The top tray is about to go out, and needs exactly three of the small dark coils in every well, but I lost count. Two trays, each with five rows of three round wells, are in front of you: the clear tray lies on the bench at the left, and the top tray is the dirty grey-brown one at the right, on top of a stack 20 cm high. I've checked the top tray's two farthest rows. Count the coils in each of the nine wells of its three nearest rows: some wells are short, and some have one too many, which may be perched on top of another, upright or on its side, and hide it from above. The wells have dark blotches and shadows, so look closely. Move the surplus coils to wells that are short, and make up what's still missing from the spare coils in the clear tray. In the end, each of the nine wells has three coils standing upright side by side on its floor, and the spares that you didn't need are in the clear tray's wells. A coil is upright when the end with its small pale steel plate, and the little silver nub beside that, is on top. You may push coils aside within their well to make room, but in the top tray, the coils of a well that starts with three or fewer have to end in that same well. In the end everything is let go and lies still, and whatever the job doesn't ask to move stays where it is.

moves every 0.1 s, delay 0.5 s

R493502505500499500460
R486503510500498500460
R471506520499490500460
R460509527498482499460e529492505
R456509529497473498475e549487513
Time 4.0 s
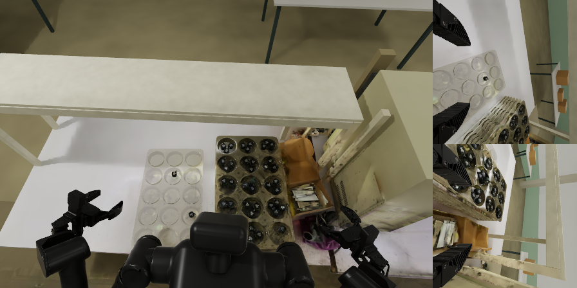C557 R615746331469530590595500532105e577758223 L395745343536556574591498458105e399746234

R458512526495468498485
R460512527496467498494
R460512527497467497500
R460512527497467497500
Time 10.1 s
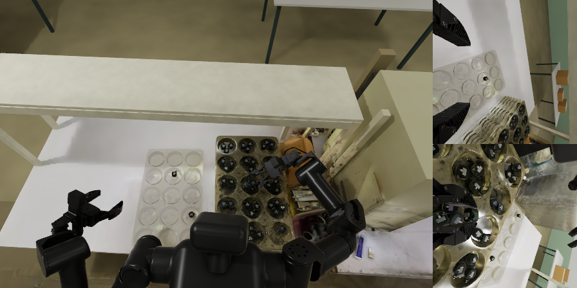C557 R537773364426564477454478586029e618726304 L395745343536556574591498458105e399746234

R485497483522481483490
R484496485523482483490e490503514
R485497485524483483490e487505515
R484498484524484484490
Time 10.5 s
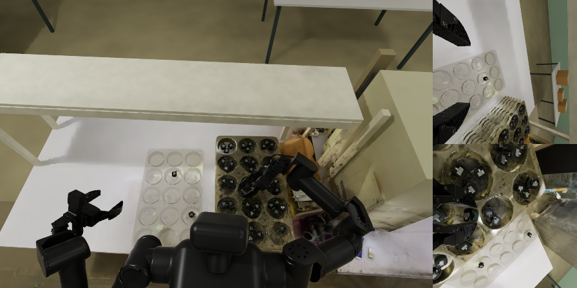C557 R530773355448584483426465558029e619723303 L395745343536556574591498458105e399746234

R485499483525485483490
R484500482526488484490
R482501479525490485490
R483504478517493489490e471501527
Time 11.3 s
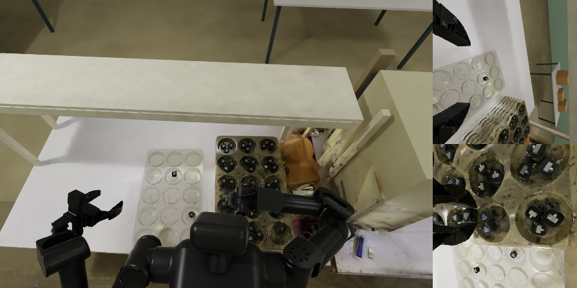C557 R520773346497592540400495505029e607725317 L395745343536556574591498458105e399746234

R499503498
Re497488506
Re498488506
R501499501
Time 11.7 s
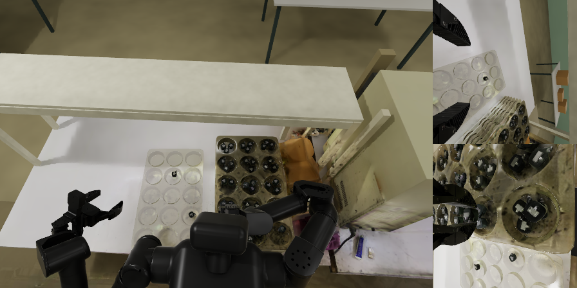C557 R515776340501587549400500502029e599722326 L395745343536556574591498458105e399746234

hold
hold
hold
hold
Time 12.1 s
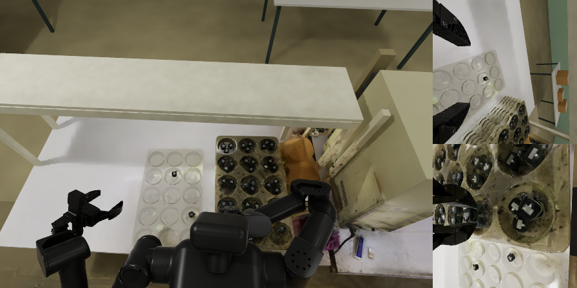C557 R515777339501587549400501502029e597720328 L395745343536556574591498458105e399746234

R500503502497500500490
R500507503495500500490
R502510506496500500490
R502514504496500500490e502487503
R502515502e498488505
R503514503
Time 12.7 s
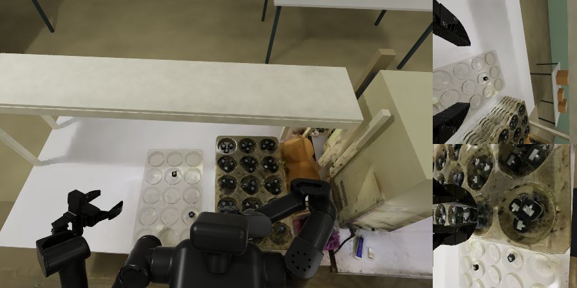C557 R515778339501588547400500501029e597718328 L395745343536556574591498458105e399746234

R501513501
R501511500
R501509499e496494504
R501507500e495490506
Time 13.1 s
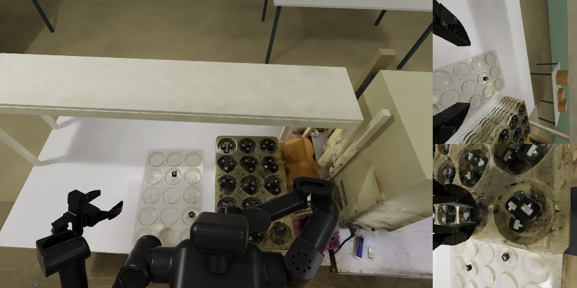C557 R515782340500591542400500501029e598717328 L395745343536556574591498458105e399746234

R502503501
hold
hold
hold
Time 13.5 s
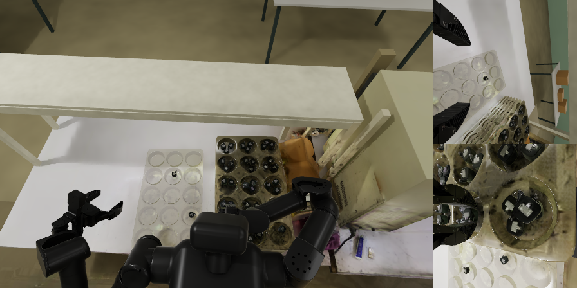C557 R515787340500591542400500501029e598716329 L395745343536556574591498458105e399746234

hold
R500501500500500500514
R500500500500500500506
hold
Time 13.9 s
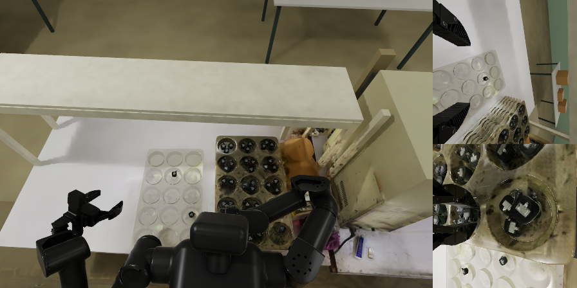C557 R515787340500591542400500501029e597714330 L395745343536556574591498458105e399746234

hold
hold
hold
R500492500
R500484500
